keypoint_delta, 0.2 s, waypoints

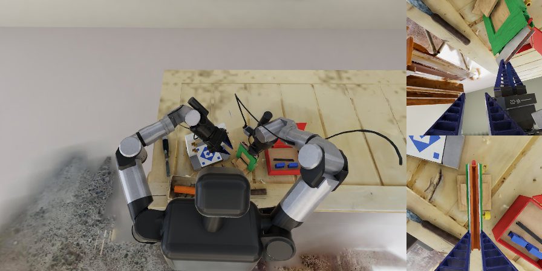R 245 1057 529, -11 98 18, 80 -2 60, 15. L 108 969 495, 64 74 -21, 49 -17 86, 29. Camera 1269, -1 86 51, 100 2 0

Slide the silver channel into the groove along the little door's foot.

R505520492500494524476495506 L500500500503499503498501496
